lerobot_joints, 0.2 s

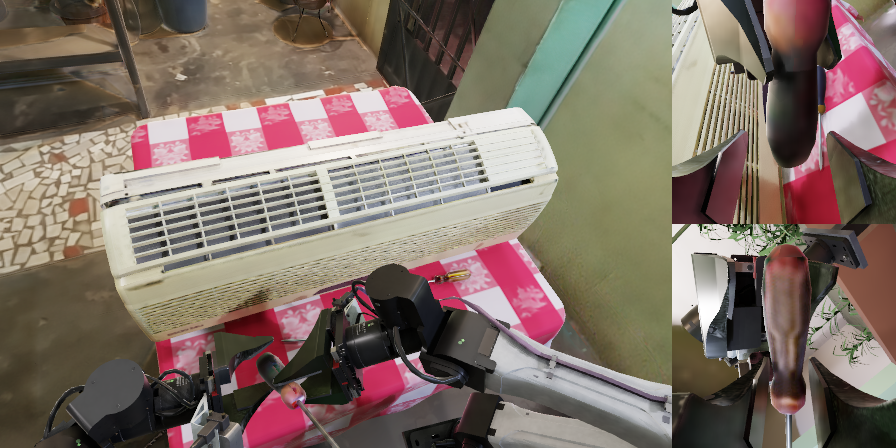R joints 45 57 34 -11 -38 103, 109 -16 218, 3 90 -44, -59 -34 -73, 32. L joints -50 62 14 41 36 49, 152 9 179, 6 -99 -8, -70 1 -71, 65. Camera -20 15 777, 54 -22 -81, -23 -97 11
{"right_j1.pos": 45.1, "right_j2.pos": 56.9, "right_j3.pos": 34.1, "right_j4.pos": -10.9, "right_j5.pos": -37.6, "right_j6.pos": 103.1, "right_grip.pos": 37, "left_j1.pos": -50.0, "left_j2.pos": 61.7, "left_j3.pos": 14.4, "left_j4.pos": 41.3, "left_j5.pos": 36.3, "left_j6.pos": 49.1, "left_grip.pos": 75}

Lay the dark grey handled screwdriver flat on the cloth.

{"right_j1.pos": 45.1, "right_j2.pos": 56.9, "right_j3.pos": 34.1, "right_j4.pos": -10.9, "right_j5.pos": -37.6, "right_j6.pos": 103.1, "right_grip.pos": 0, "left_j1.pos": -50.2, "left_j2.pos": 61.7, "left_j3.pos": 14.3, "left_j4.pos": 41.5, "left_j5.pos": 36.1, "left_j6.pos": 48.9, "left_grip.pos": 75}
